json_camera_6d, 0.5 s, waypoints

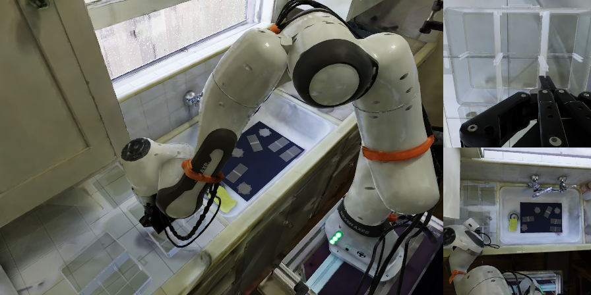R -179 233 880, 3 67 75, -71 54 -45, 1. Camera 868, 0 -69 -73
{"arm": {"position": [-0.179, 0.233, 0.880], "rotation": [0.700, 0.518, -0.492, -0.714, 0.537, -0.450], "gripper": 0.001}}

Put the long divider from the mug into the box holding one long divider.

{"arm": {"position": [-0.180, 0.244, 0.889], "rotation": [0.698, 0.517, -0.496, -0.713, 0.574, -0.404], "gripper": 0.000}}
